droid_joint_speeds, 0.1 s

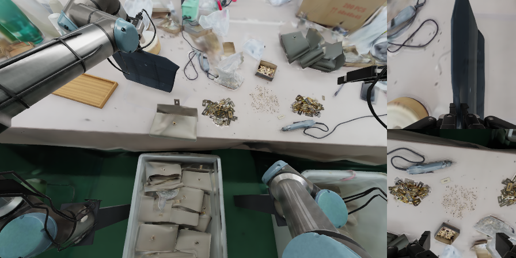R joints 44 -127 111 -96 -70 -42, 371 -545 426, 48 -1 -88, 1 100 -1, 88. L joints 58 -63 71 -118 -87 -98, 726 198 287, 32 -13 -94, -86 37 -34, 9. Camera 72 2 762, 42 -7 -91, -7 -100 4

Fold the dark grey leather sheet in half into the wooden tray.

[0.00, 0.00, 0.00, 0.00, 0.00, 0.00, 0.00, 0.00, 0.00, 0.00, 0.00, 0.00, 0.00, 1.00]
